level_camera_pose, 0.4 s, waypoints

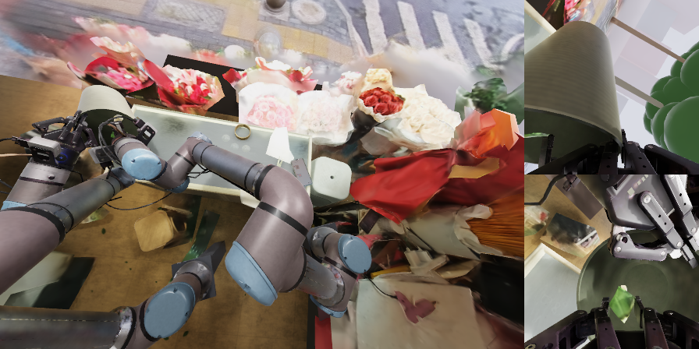R -471 570 294, -67 51 54, -3 -74 67, 36. L -522 476 308, 17 -2 99, -48 -88 6, 6. Camera 773, 10 96 27, 99 -11 0
R382643323433551554497426567036 L369619327517498599452412506006

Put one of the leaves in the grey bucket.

R376647328432550554498425566052 L369619327517498599452412506000
